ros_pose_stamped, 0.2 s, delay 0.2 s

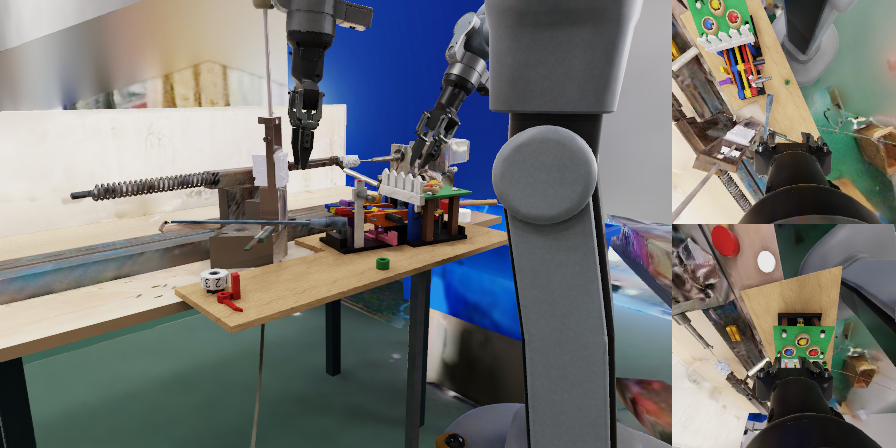R 270 -135 164, 31 41 -86, -82 57 -2, 38. L 350 219 202, 7 8 -99, -65 76 2, 60. Camera -71 926 307, 44 -86 -25, -89 -45 0
right_pose: {position: {x: 0.2703, y: -0.1351, z: 0.1637}, orientation: {x: -0.448, y: 0.854, z: 0.114, w: 0.240}}
right_gripper: {position: 0.0384}
left_pose: {position: {x: 0.3503, y: 0.2191, z: 0.2022}, orientation: {x: -0.348, y: 0.936, z: 0.025, w: 0.044}}
left_gripper: {position: 0.0598}

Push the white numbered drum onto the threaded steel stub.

right_pose: {position: {x: 0.2701, y: -0.1352, z: 0.1637}, orientation: {x: -0.448, y: 0.854, z: 0.115, w: 0.240}}
right_gripper: {position: 0.0385}
left_pose: {position: {x: 0.3813, y: 0.2590, z: 0.1878}, orientation: {x: -0.397, y: 0.913, z: 0.045, w: 0.080}}
left_gripper: {position: 0.0604}
